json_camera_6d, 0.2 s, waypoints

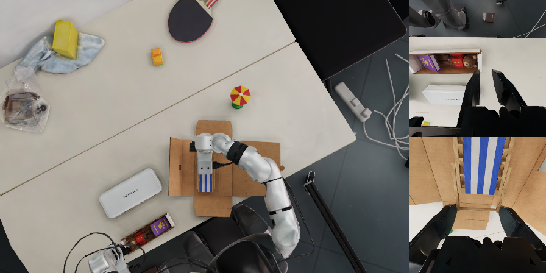R 4 34 1305, 2 8 100, -100 0 2, 70. L -271 361 1240, -1 14 99, -85 52 -8, 21. Camera 1354, 0 -14 -99
{"right": {"position": [0.004, 0.034, 1.305], "rotation": [-0.003, 0.997, -0.081, -1.000, -0.002, 0.016], "gripper": 0.070}, "left": {"position": [-0.271, 0.361, 1.240], "rotation": [0.521, 0.846, -0.113, -0.854, 0.515, -0.076], "gripper": 0.021}}

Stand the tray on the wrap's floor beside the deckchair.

{"right": {"position": [0.003, 0.031, 1.302], "rotation": [-0.002, 0.998, -0.068, -1.000, -0.001, 0.014], "gripper": 0.058}, "left": {"position": [-0.270, 0.361, 1.240], "rotation": [0.521, 0.846, -0.113, -0.854, 0.515, -0.076], "gripper": 0.022}}
